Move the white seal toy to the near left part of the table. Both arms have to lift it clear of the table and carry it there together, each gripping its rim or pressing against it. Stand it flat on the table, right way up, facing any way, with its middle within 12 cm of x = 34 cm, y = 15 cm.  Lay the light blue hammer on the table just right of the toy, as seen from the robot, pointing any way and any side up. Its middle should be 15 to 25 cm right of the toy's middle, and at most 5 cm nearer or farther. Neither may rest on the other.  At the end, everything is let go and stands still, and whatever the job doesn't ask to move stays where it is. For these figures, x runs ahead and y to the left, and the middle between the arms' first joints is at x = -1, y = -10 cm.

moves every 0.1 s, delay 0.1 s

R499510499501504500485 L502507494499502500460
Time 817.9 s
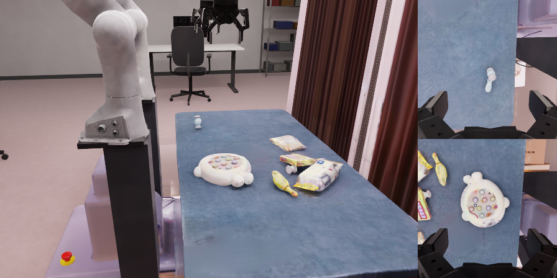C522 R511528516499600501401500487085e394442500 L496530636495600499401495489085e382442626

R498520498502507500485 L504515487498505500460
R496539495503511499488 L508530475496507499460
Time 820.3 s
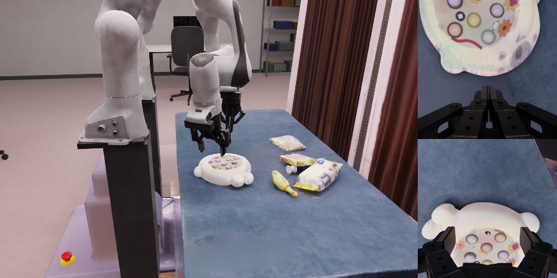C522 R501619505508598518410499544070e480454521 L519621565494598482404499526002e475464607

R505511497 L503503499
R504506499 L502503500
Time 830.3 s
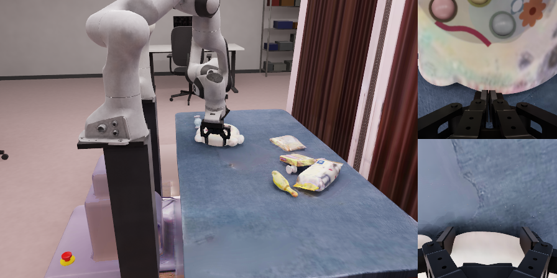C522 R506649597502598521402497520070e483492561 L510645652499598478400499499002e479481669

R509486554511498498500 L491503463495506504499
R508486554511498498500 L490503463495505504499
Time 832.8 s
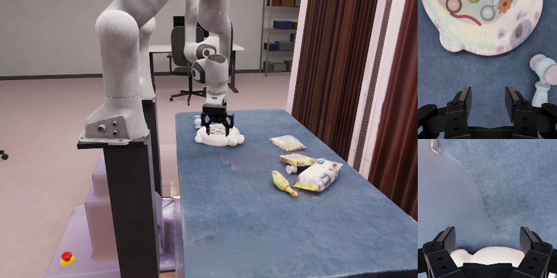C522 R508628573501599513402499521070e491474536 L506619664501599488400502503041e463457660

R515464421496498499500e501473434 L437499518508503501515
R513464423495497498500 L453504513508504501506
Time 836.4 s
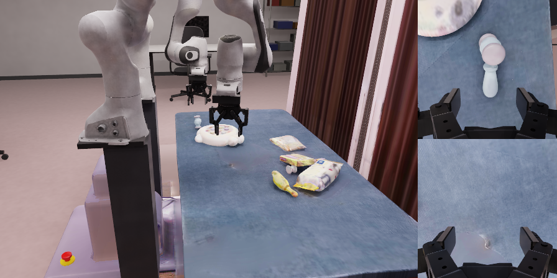C522 R516608522500600500402500519070e489461497 L485621670499600500400499506060e465457657

L500558501
L502561502500502499500
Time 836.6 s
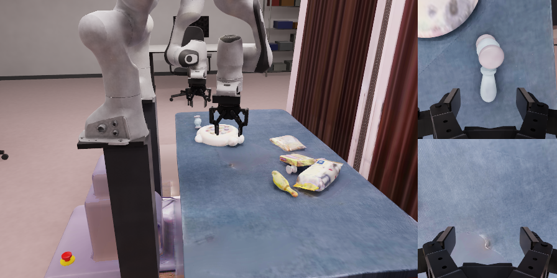C522 R516608522500600500402500519070e489461497 L484626669499600500400499506060e468461660

L502560502
L503557503
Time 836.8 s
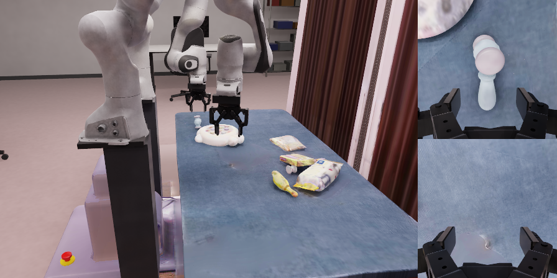C522 R516608522500600500402500520070e489461497 L484632669499600500400499506060e473468663

L503546503
L504536503
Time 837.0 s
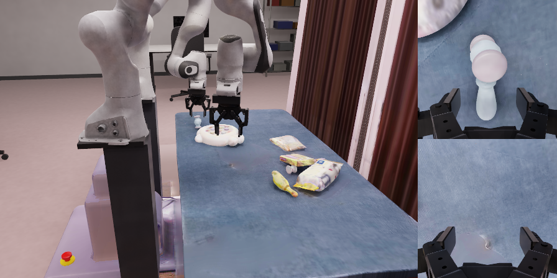C522 R516608522500600500402500520070e489461497 L483639669498600500400498506060e477475665

L504525503
L505517503
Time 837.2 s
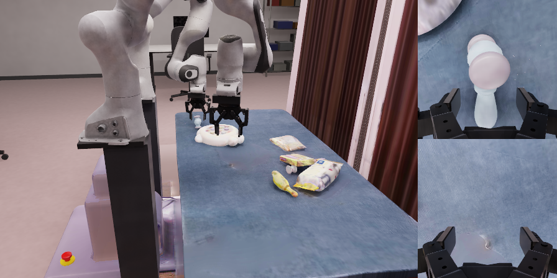C522 R516608522500600500402500520070e489461497 L483643669498600500400498506060e479479666

L505512502500502498460
L504510502500502498460
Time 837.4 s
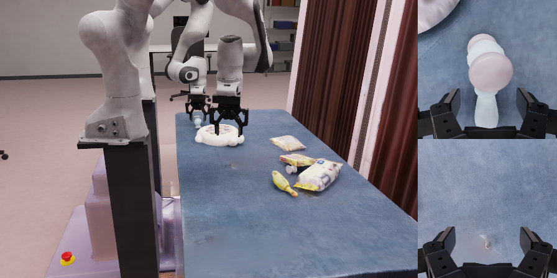C522 R516608522500600500402500520070e489461497 L483644669498600500400498506058e479481667

L503509502500502498460
L503509501500502498460
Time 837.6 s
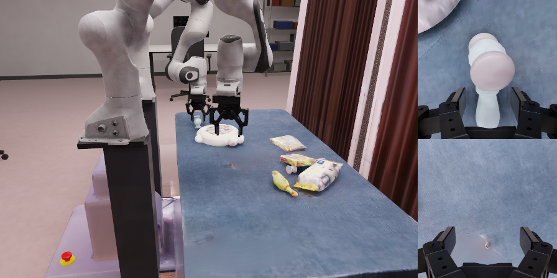C522 R516608522500600500402500520070e489461497 L484644669498600500400498507044e479481667

L502509501500501499461
L500507501500500499470
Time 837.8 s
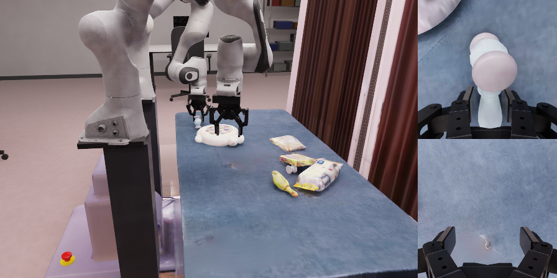C522 R516608522500600500402500520070e489461497 L484645669499600500400499508028e480482667

L500504501500500500475
L500504501500500500475
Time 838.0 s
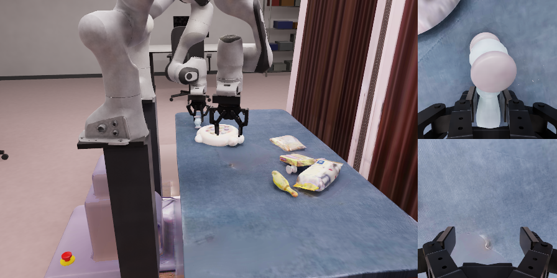C522 R516608522500600500402500520070e489461497 L484645669499600500400499508025e480482667

L500504501500500500475
L500504501
L500504501
L500504501
L500504501
L500504501
L500504501
L500504501
L500504501
L500504501
L500504501
L500504501
L500504501
L500497501
L500489501
L500475501500498500490
L500460501500496500490
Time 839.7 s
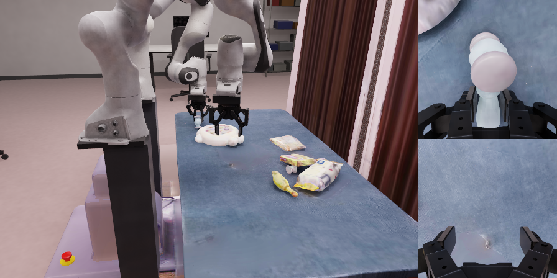C522 R516608522500600500402500519070e489461497 L484645669500600500400500508025e479481667

L502444490500494500490
L503432479499492501490
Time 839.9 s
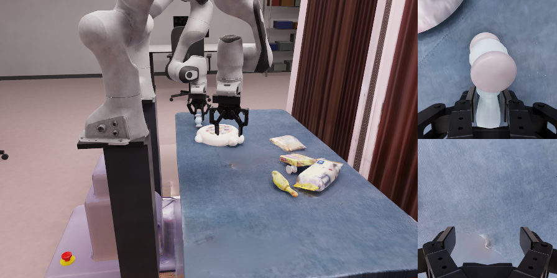C522 R516608522500600500402500519070e489461497 L485642670501600501400501508025e478478667

L510439454499491502490
L516451433499491502490
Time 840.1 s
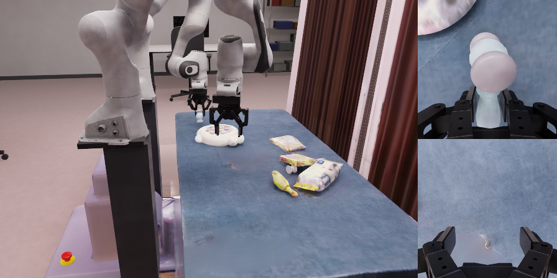C522 R516608522500600500402500519070e489461497 L487635669501600501400501505025e475471663

L520467416499492502490
L521480409499492502490
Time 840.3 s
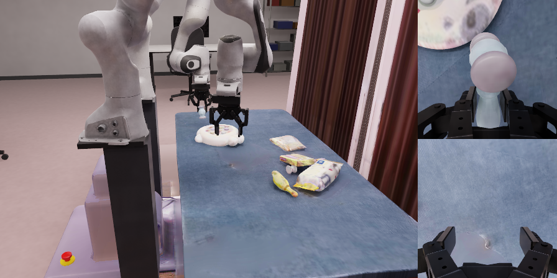C522 R516608522500600500402500519070e489461496 L491629661502600501400502502025e474465655

L521488410499491503490
L521491415500491503490
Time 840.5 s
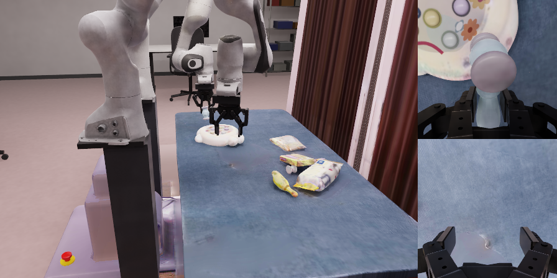C522 R516608522500600500402500520070e489461497 L495626647502600500400502499025e476463645

L524492418500490502490
L527491418500490502490
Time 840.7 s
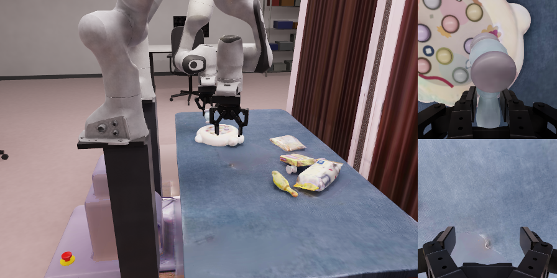C522 R516608522500600500402500520070e489461497 L498626634501600501400501496025e478462634

L527491418499490502490
L528491419499490502490
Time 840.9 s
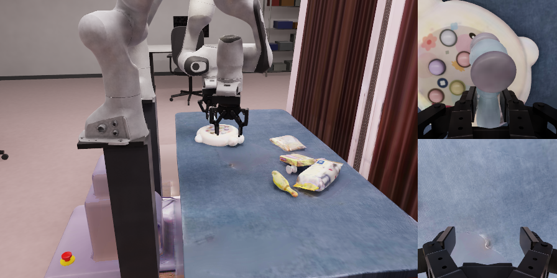C522 R516608522500600500402500520070e489461497 L502626622501600501400501493025e477462623

L528491420499490501490
L528492420500490501490
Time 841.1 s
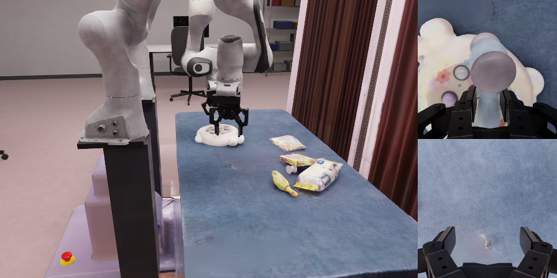C522 R516608522500600500402500520070e489461497 L507626610501600500400501490025e476462613

L527496420500490501490
L526501419500490502490
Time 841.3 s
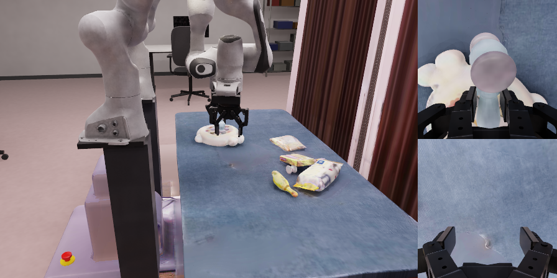C522 R516608522500600500402500520070e489461497 L512625598501600501401501487025e472462604

L520520434499490502490
L515538450500490502490
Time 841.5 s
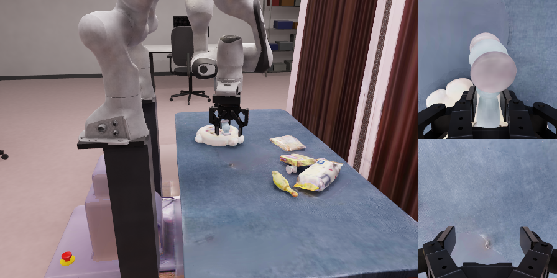C522 R516608522500600500402500520070e489461497 L516624586502600500401502485025e469464596

L507549474500489503490
L503554489501489503490
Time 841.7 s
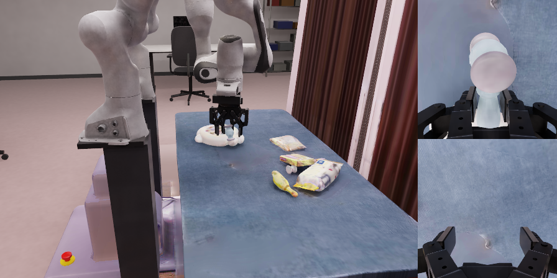C522 R516608522500600500402500520070e489461497 L518628579502600500402502482025e470468591

L500545494500491502490
L500535492499493501490
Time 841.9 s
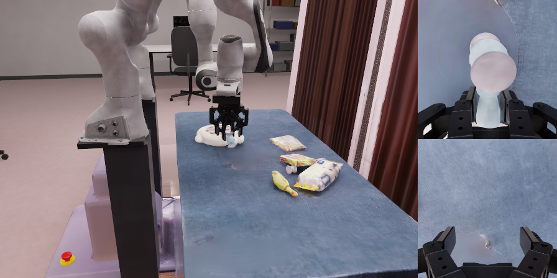C522 R516608522500600500402500520070e489461497 L519636579500600502402501479025e473474588

L500522489498494500490
L500513488498495500490
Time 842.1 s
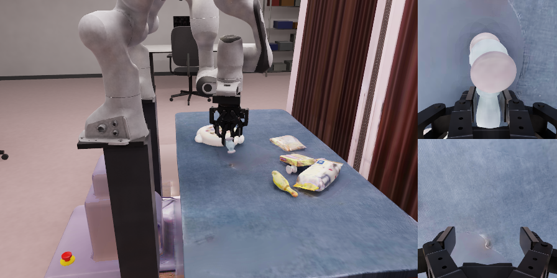C522 R516608522500600500402500520070e489461497 L519641580500600502403500477025e476479587

L500507488498495500490
L499505488498496500490
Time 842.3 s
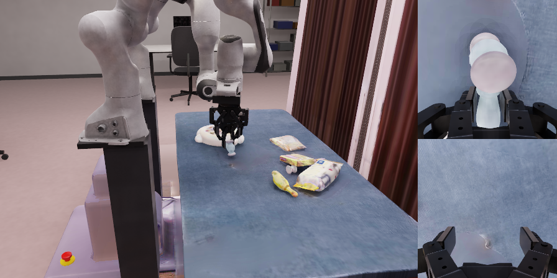C522 R516608522500600500402500520070e489461497 L519644580500600502403500477025e477481587

L498504489498496500490
L498503489498496500490
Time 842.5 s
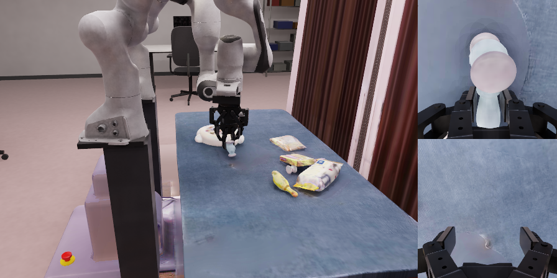C522 R516608522500600500402500520070e489461497 L519644579500600502403500477025e477482586

L497502490498496500490
L497501490498496500490
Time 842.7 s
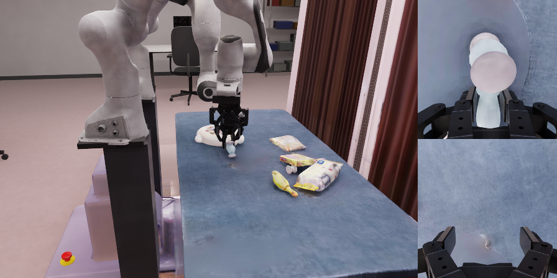C522 R516608522500600500402500520070e489461497 L519645579500600502403500477025e478483586

L497500490498496500490
L497500490498496500490
L497500490498496500490
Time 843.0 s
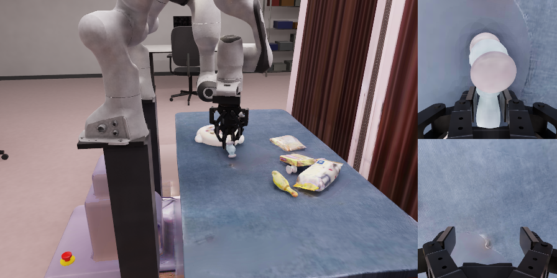C522 R516608522500600500402500520070e489461497 L519645579500600502403500476025e478483586

L497500491498497500490
L498500495
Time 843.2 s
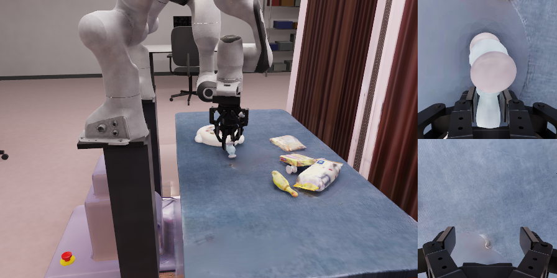C522 R516608522500600500402500520070e489461497 L519645578500600501403500475025e478483586

L500500498
hold
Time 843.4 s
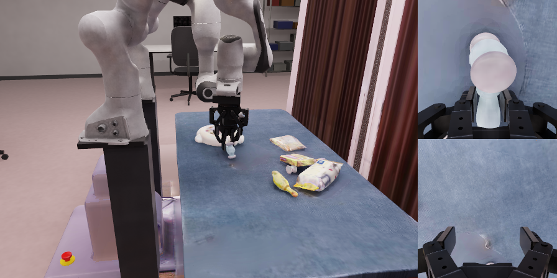C522 R516608522500600500402500520070e489461497 L519645577500600500403500474025e478483586

L501499501500499500527
L500499501500500500527
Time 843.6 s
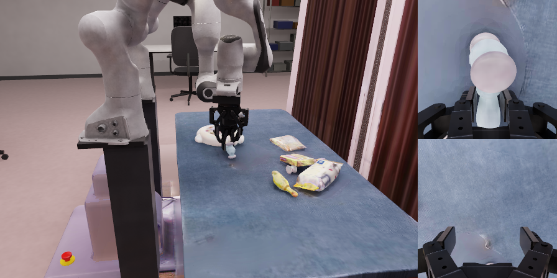C522 R516608522500600500402500520070e489461497 L519645577500600500404500473025e478483587

L499500500500500500527
L499500500500500500519
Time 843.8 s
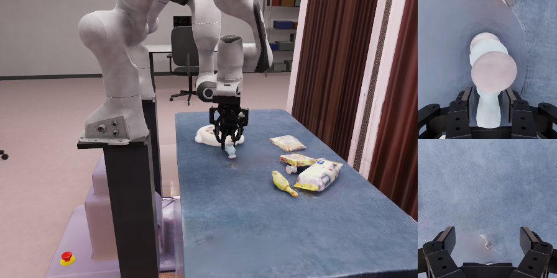C522 R516608522500600500402500520070e489461497 L519645577500600500404500473037e478483587

L499500500500500500511
hold
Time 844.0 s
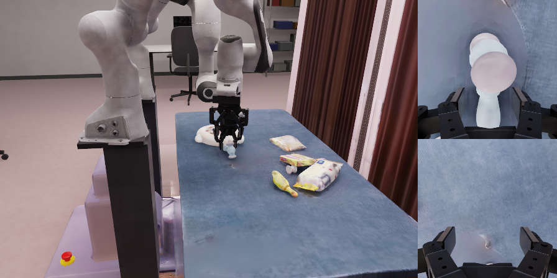C522 R516608522500600500402500520070e489461497 L519645577500600500404500473051e478483587

hold
hold
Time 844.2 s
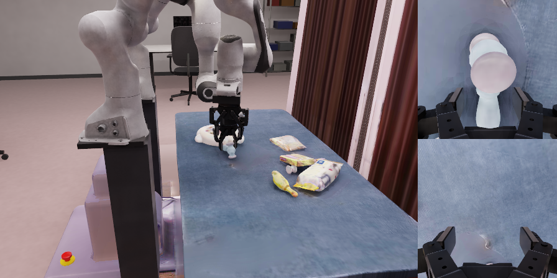C522 R516608522500600500402500520070e489461497 L519645577500600500404500473052e478483587

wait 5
L499492500
L499484500
L499469500
L499455500
L497438501
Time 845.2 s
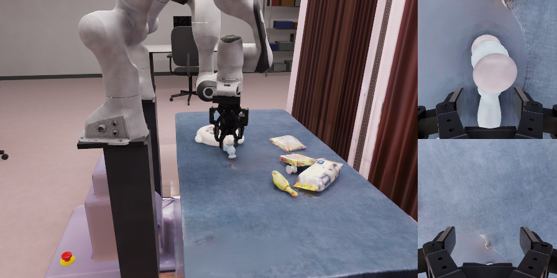C522 R516608522500600500402500520070e489461497 L520643576501600500404501473052e477481587

L494427502
L491420501
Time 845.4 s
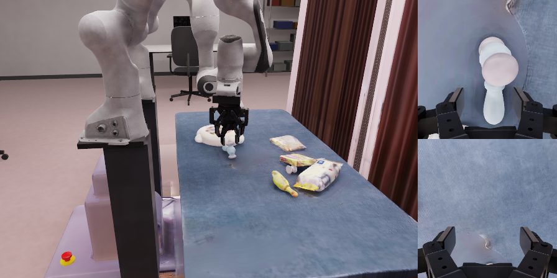C522 R516608522500600500402500520070e489461497 L521637576502600500404502473052e474476587

L488418502501501503500
L486424503501501504500
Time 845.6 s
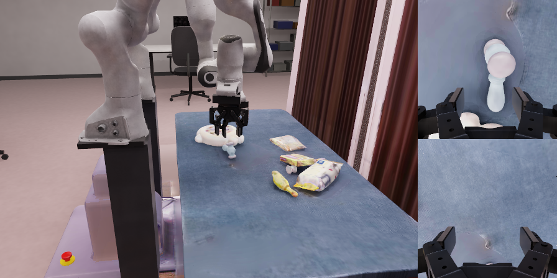C522 R516608522500600500402500520070e489461497 L522627576503600499404503472052e468468588

L484432504501501504500
L484447505501501504500
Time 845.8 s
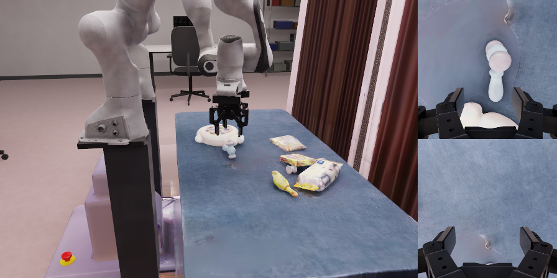C522 R516608522500600500402500520070e489461497 L523616575503600499404502473052e462461589

L484459505501501503500
L485474505501501503500
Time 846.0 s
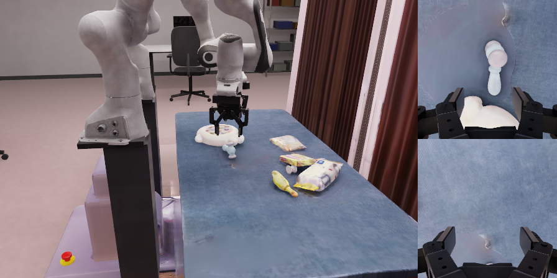C522 R516608522500600500402500520070e489461497 L522609575503600499404502473052e457456592

L486484505501501503500
L487491505502501503500
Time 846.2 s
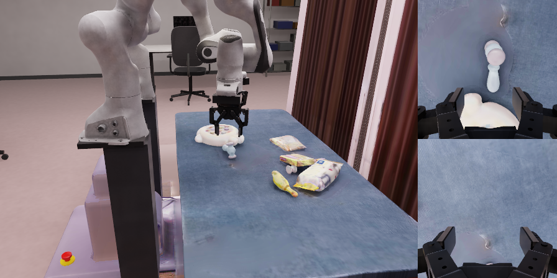C522 R516608522500600500402500520070e489461497 L522606576503600499404502472052e455453593

L489493504502501503500
L490493504502501503500
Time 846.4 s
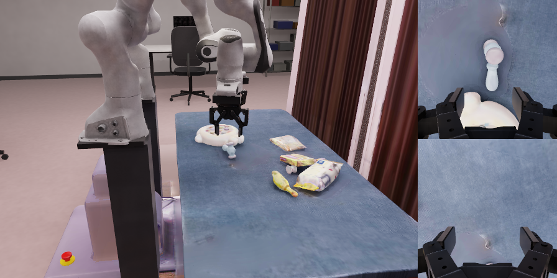C522 R516608522500600500402500520070e489461497 L521605576502600499404502472052e454453594

L491493503501501503500
L493493502
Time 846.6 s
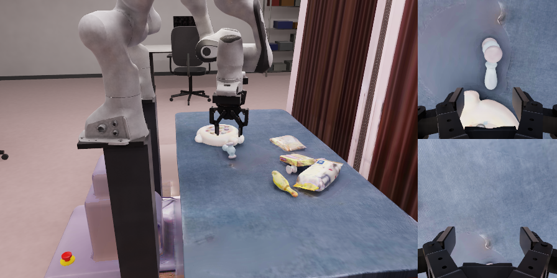C522 R516608522500600500402500520070e489461497 L520605576502600500404501473052e454452594

L495494501
L497496501
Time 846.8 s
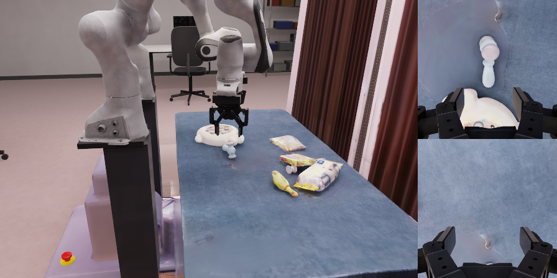C522 R516608522500600500402500520070e489461497 L519605576500600500404500473052e453452594

L498498500
hold
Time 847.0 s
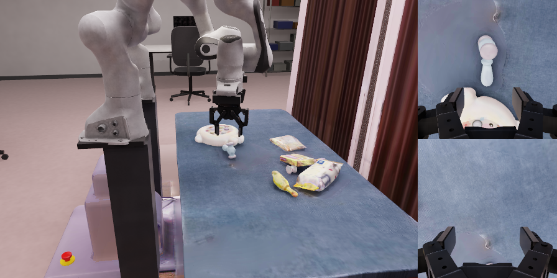C522 R516608522500600500402500520070e489461497 L519604577500600500404500473052e452451595

hold
L501502500
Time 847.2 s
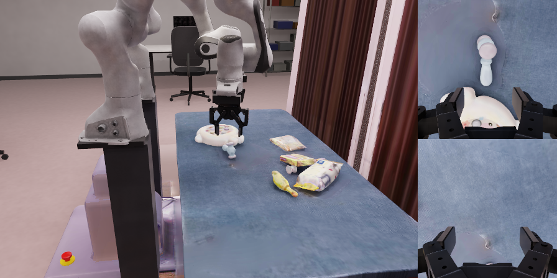C522 R516608522500600500402500520070e489461497 L518603577500600500404500473052e452451595

L502502500
L502502500
L502502500
L502502500
L502502500
L502502500
L502502500
L502501500
L502502500
L502502500
L502501500
L502501500
L502501499
L502500499
hold
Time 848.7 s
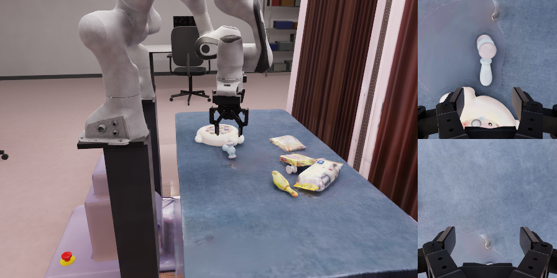C522 R516608522500600500402500520070e489461497 L518604577500600500404500473052e452451595

hold
hold
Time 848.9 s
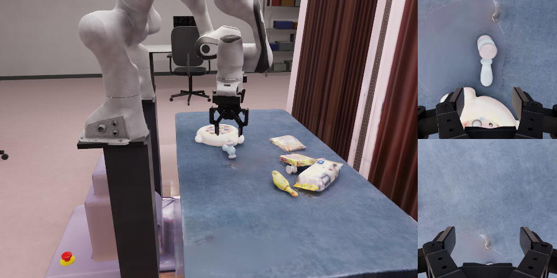C522 R516608522500600500402500520070e489461497 L519604577500600500404500473052e452451595

hold
hold
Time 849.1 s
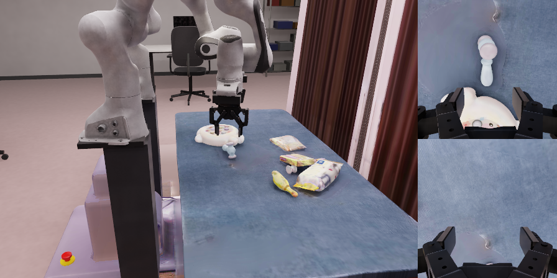C522 R516608522500600500402500520070e489461497 L519604577500600500404500473052e453451595

hold
hold
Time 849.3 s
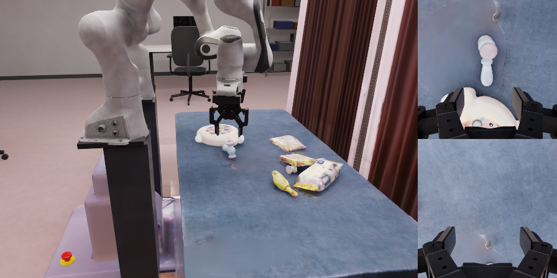C522 R516608522500600500402500520070e489461497 L519604577500600500404500473052e453451595

hold
hold
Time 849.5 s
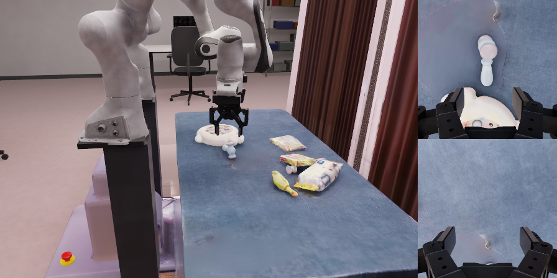C522 R516608522500600500402500520070e489461497 L519604577500600500404500473052e453451595

hold
hold
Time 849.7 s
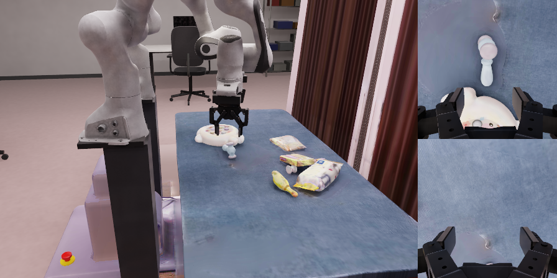C522 R516608522500600500402500520070e489461497 L519604577500600500404500473052e453451595

hold
hold
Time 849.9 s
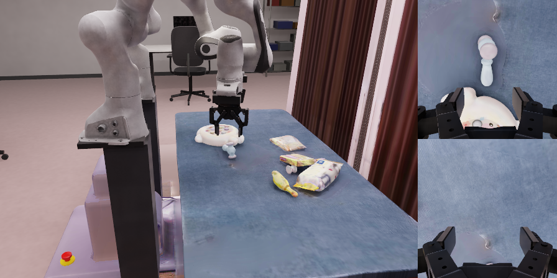C522 R516608522500600500402500520070e489461497 L519604577500600500404500473052e453451595

done
